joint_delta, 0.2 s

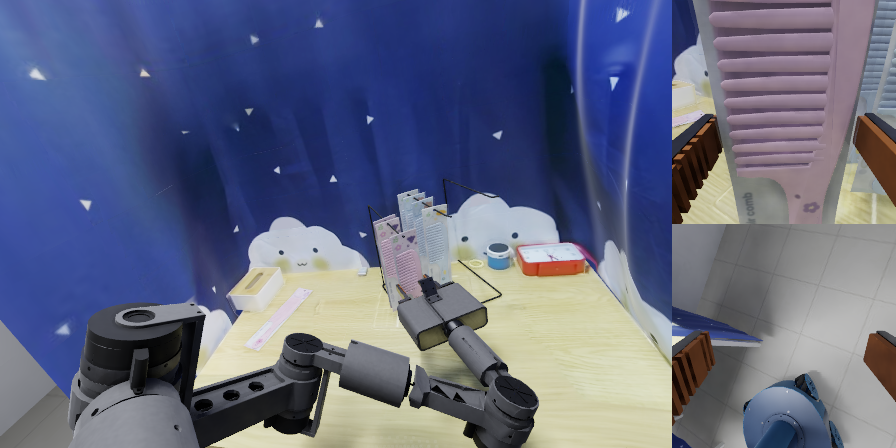R joints 92 9 -114 -65 -123 -107, 314 -486 417, 56 1 -83, -44 -85 -30, 68. L joints 14 80 -59 12 121 -113, 550 470 157, 35 94 0, 94 -35 0, 59. Base. Head 56 32. Camera 161 33 596, 44 80 -40, 79 -56 -24

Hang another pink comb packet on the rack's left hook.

L500492500500491496489 B500500500 E499500
